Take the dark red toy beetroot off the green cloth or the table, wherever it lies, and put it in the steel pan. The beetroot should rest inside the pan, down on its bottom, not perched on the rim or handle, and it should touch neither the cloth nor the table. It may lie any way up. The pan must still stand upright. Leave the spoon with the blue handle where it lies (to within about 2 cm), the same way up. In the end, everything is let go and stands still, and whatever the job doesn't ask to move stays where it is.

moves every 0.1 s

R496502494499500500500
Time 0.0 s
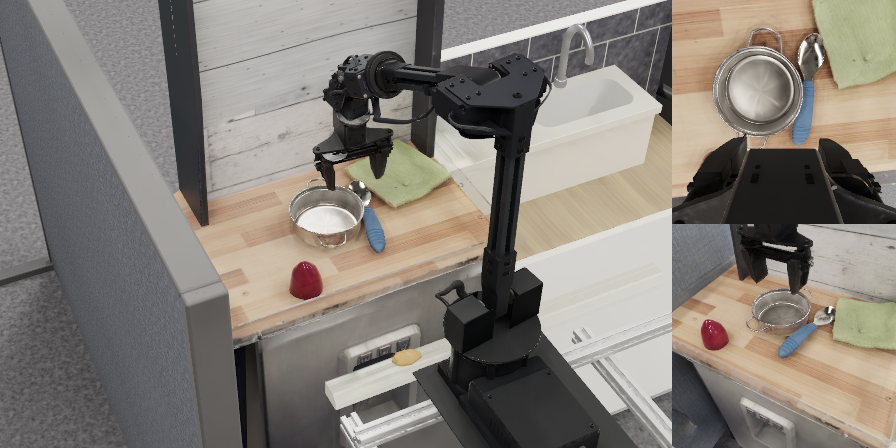C542 R505725525501600510406504467056

R491505486496500500500
R485508476496500500500
R480511466496499500500
R483509470496498500500
R483510472497499501500
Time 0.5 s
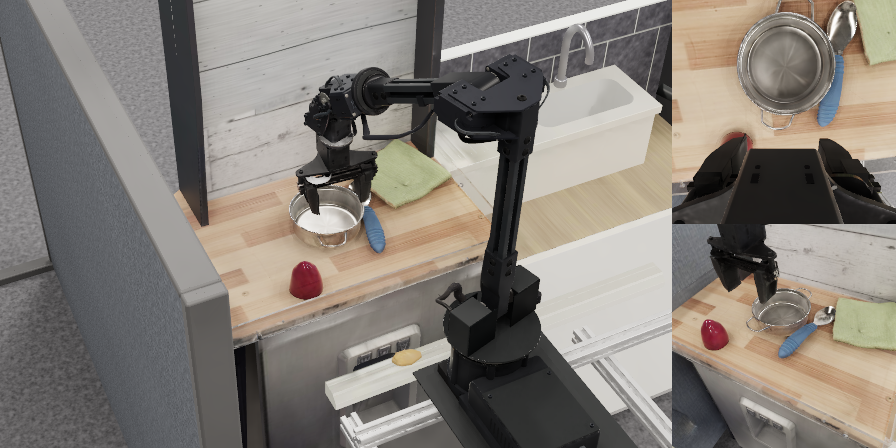C542 R499728516501600506405503468056

R483512472
R483512471497499500500
R488508480497499500500
R491508484497499500500
R492510485497500500500
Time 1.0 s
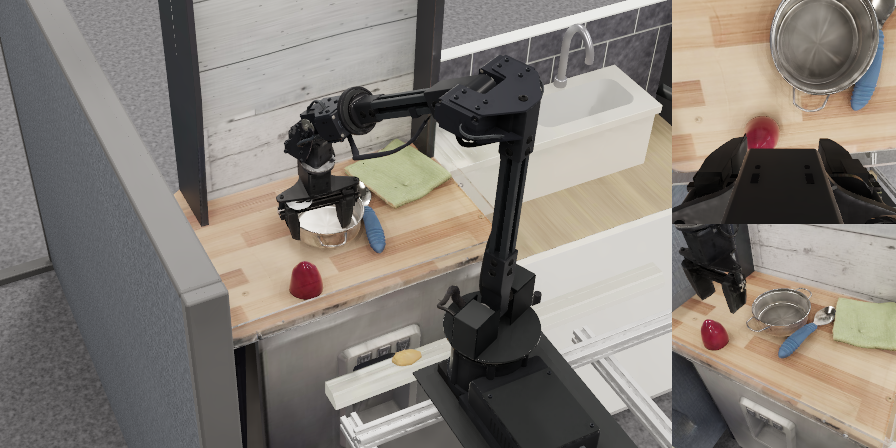C542 R494731508500600505406502467056

R492510484497500500500
R493510485497500500500
R494509487497500500500
R496507490
R496507491
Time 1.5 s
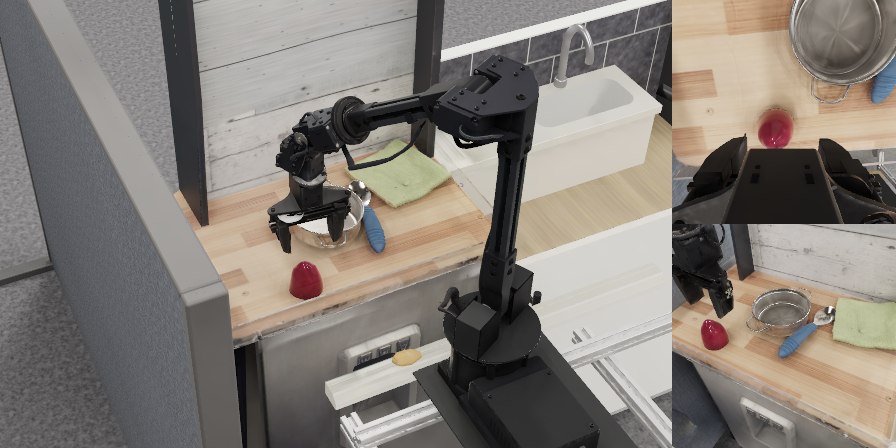C542 R491733505499600504406500467056

R497509490497500499500
R496510489496500499500
R496509489497501499500
R498506492
R499505493
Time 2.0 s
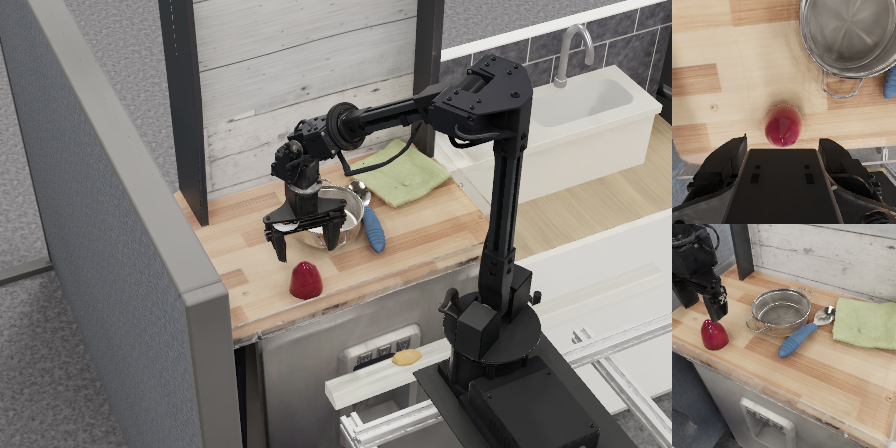C542 R490735503499600502406499467056

R499505495
R499505494
R499504495
R499504495
R500503496
R500502497
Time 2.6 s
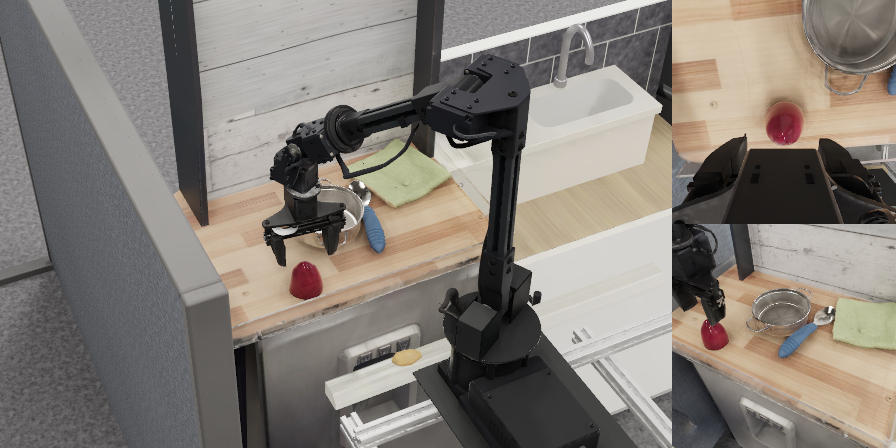C542 R490736502499600501406500467056

hold
hold
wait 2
R500505501
R501511501
R502517501
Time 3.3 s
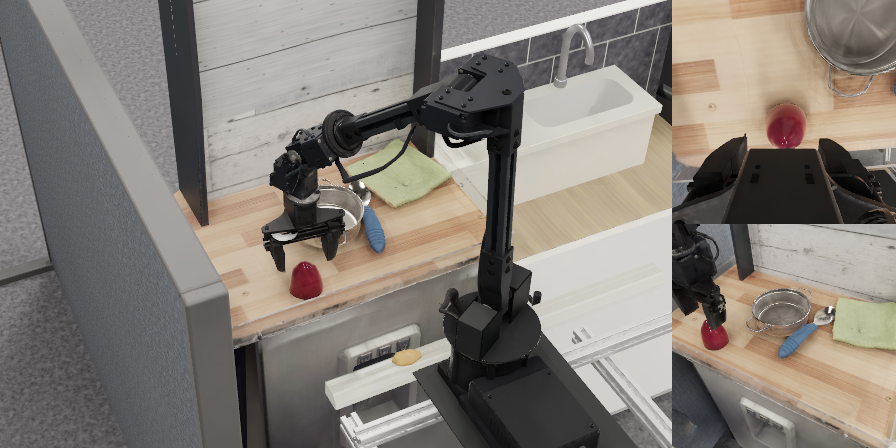C542 R490738501499600501405499467056

R503521502
R503520501
R503518500
R501513501
R501510501
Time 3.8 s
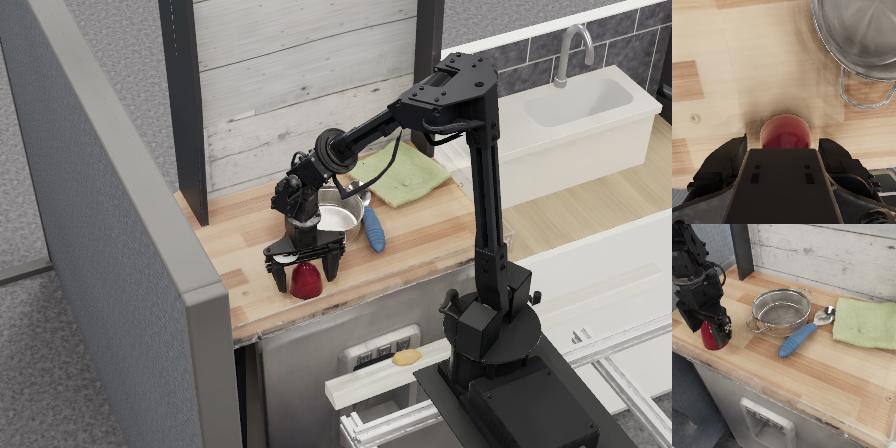C542 R490747501499600501405499468056

R501505501
R501503501
R501501501500499500460
R501500501500499500460
R501500501500500500460
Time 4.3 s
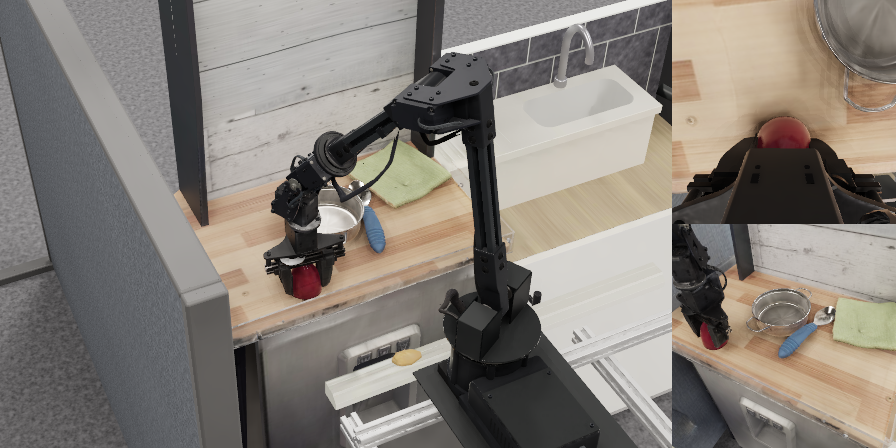C542 R490748501499600501406500467040

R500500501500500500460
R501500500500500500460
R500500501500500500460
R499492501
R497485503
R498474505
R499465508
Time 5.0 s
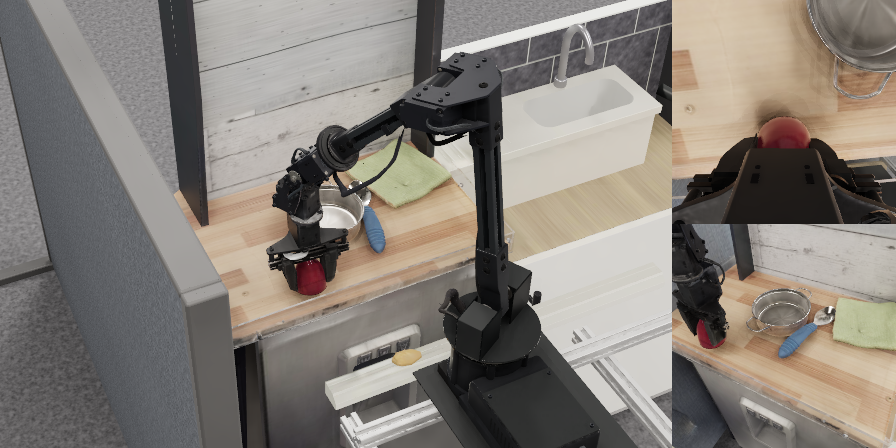C542 R491744501502600498406502467040

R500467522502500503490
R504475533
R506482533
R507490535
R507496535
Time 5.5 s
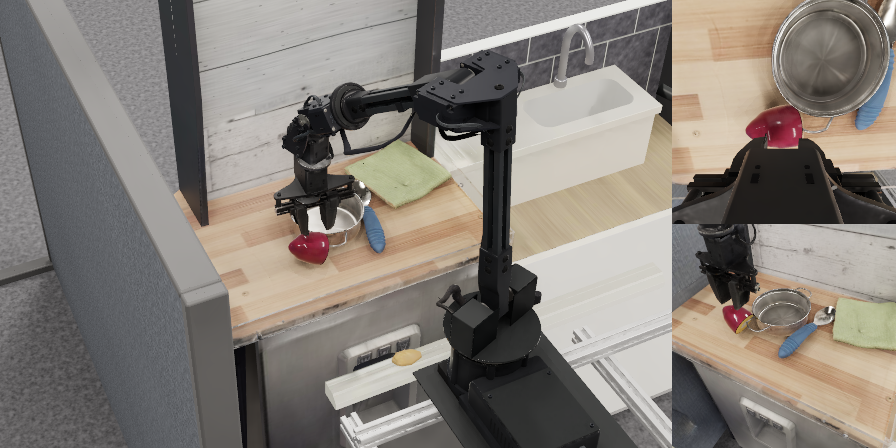C542 R493734515499600501406500465016

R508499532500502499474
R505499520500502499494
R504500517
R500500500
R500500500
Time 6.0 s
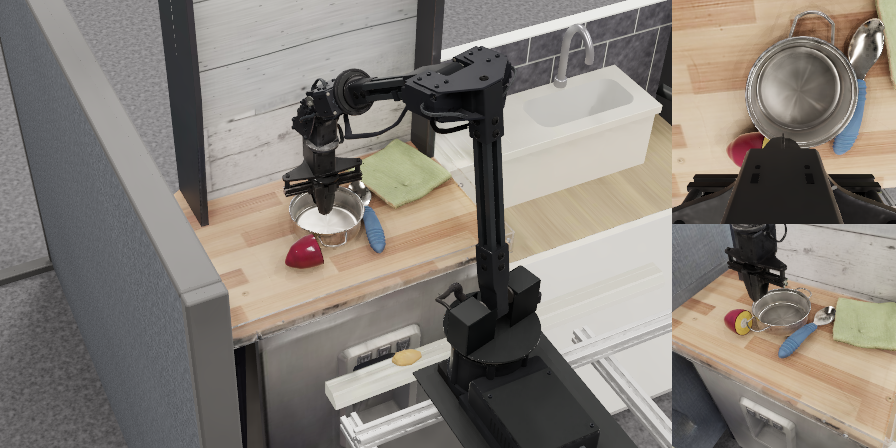C542 R495735522500600500406500467000

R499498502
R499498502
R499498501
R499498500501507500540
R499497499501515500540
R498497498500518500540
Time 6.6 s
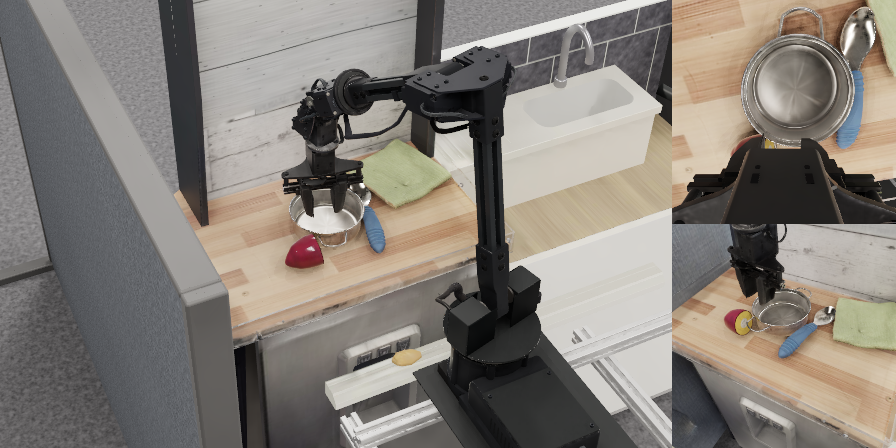C542 R495735522500600500402500481036

R497498497500518500526
R496497495501518500513
R495497493501517500500
R495497491501517500500
R495498490501517499500
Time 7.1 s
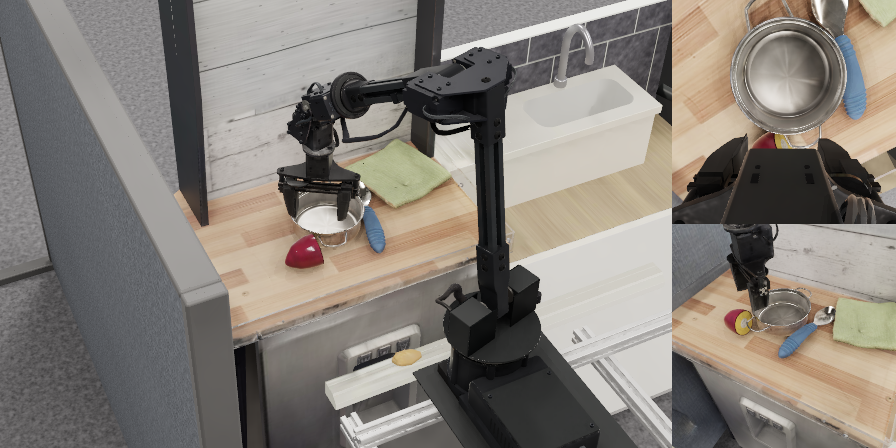C542 R494735519499600500401499512055

R495498490500517500500
R495498491501517500500
R496498493501517500500
R495498493501517500500
R496499494501518500500
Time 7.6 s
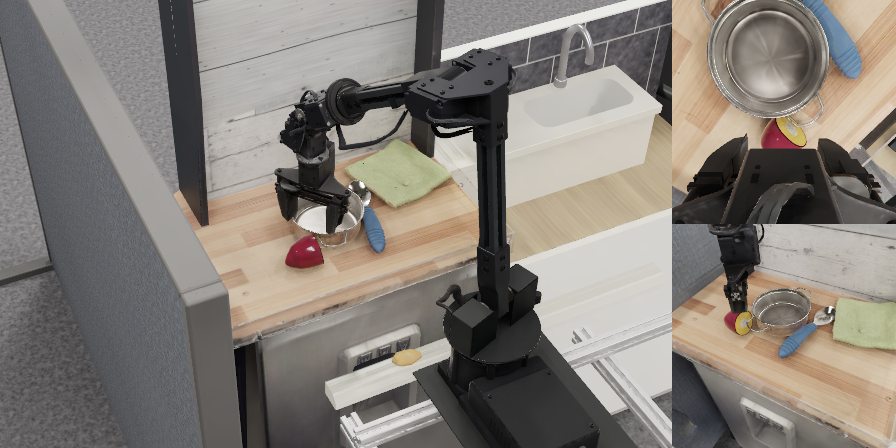C542 R492735515499600499412500548055

R496500494501517500500
R497500495501517500500
R498500496501517499500
R498499497501513499500
R499500498501509499500
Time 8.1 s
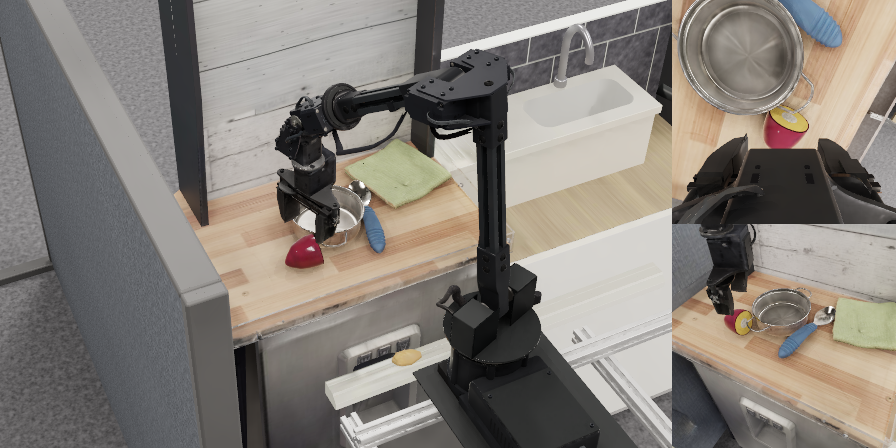C542 R491736512499600499430500572055

R500499499501504499500
R500499500
hold
hold
hold
R500505500
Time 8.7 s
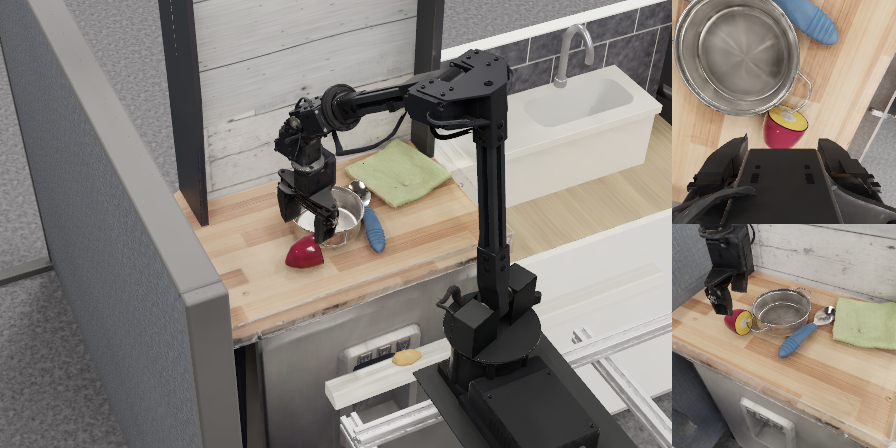C542 R490736512499600500432499573055

R500512500
R501518500
R502519499
R502517499
R501514499
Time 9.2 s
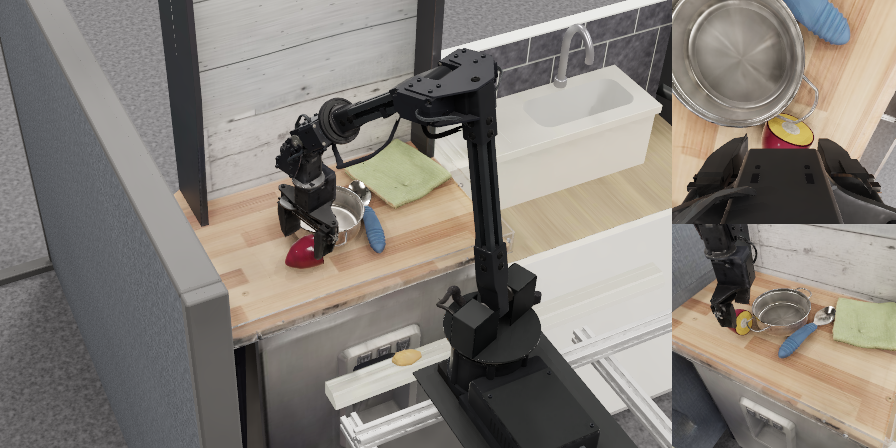C542 R490743513498600501432498573055

R501512500
R501510500
R501509499
R501508499
R501509499
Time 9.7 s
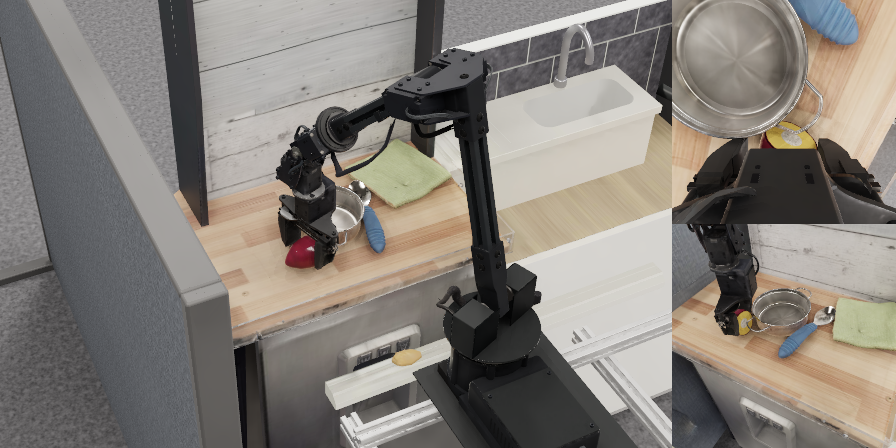C542 R490747513498600501432498573055

R501507499
R501504499
R500503500
R500502500500500500460
R500502500500500500460
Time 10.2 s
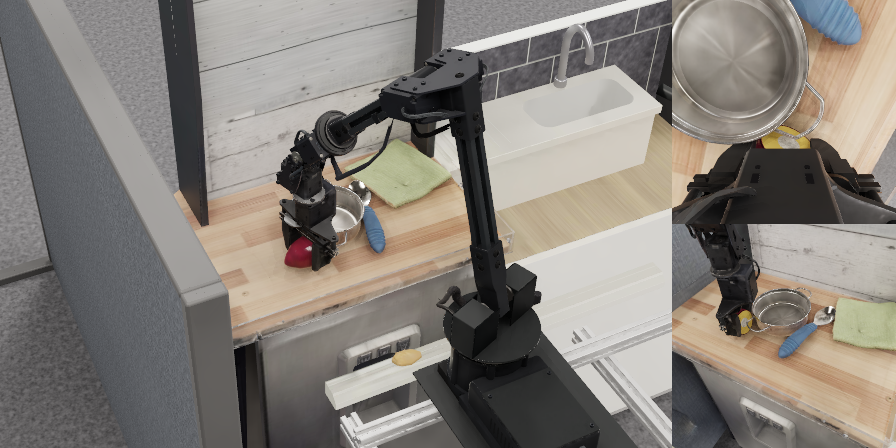C542 R491748513499600501432498573043

R501502500500500500460
R500501500500500500460
R500501499500500500460
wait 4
R496491498
R492482496
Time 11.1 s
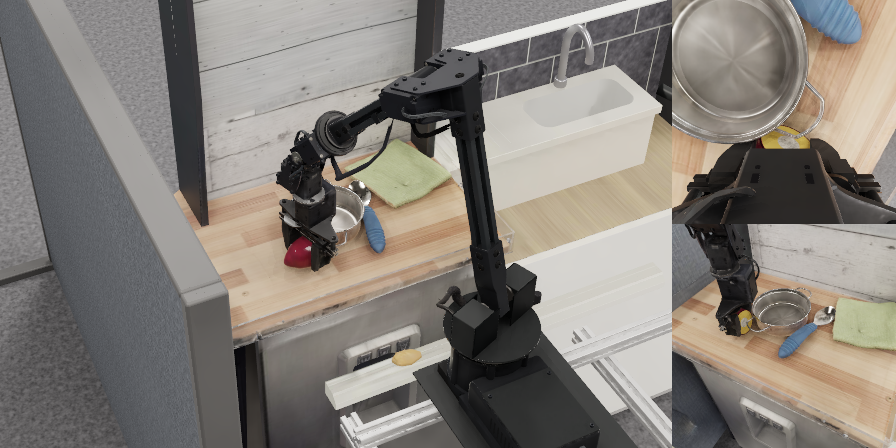C542 R490748512499600501432499574043

R493470498
R496462501
R502466518
R507474531
R511482534
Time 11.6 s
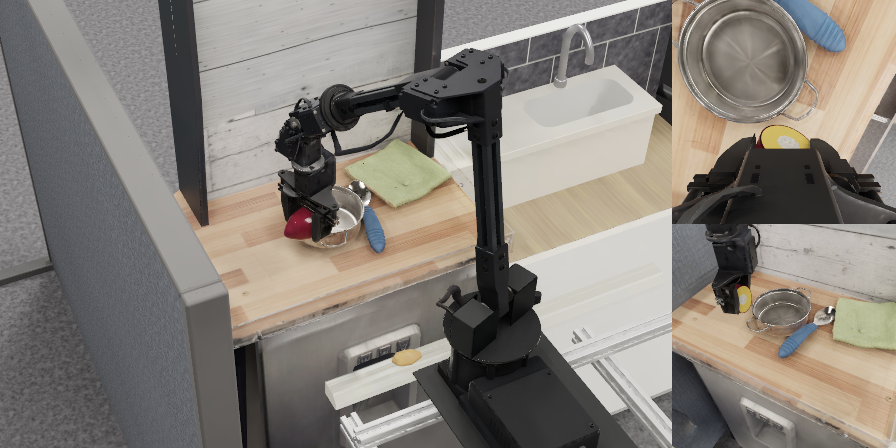C542 R491736516500600500431500572043

R511489530
R510495524
R508499520
R507498517
R505497515
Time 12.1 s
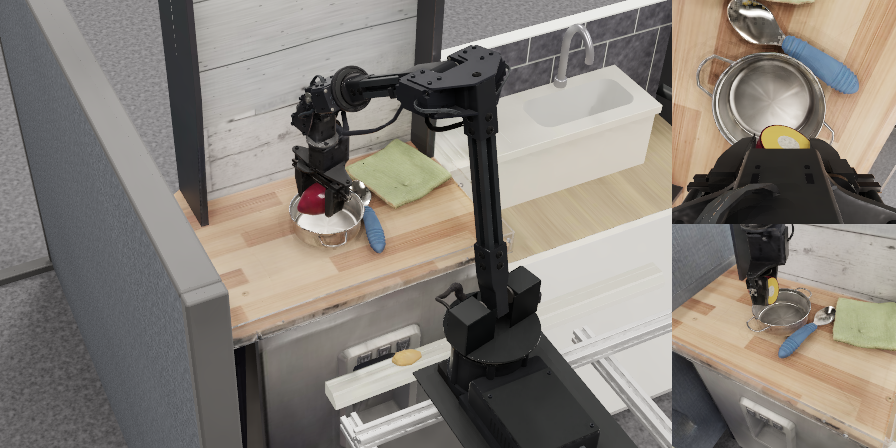C542 R495736525499600501431499573043

R504496511
R503497509
R503498509
R504498511
R504498511
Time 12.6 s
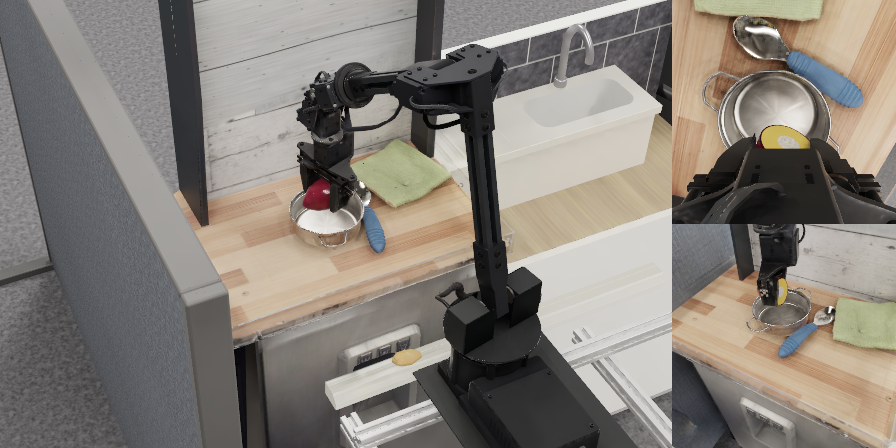C542 R496737527499600500431499572043

R503498510
R502497508
R501496506
R501495505
R500495505
R500495505
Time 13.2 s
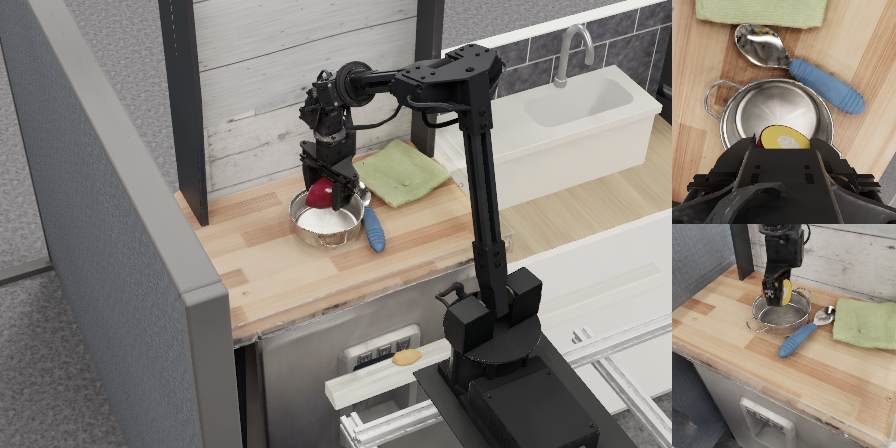C542 R497737529499600500431499573043

R500495504
R501497502
R501498501
R500498501
hold
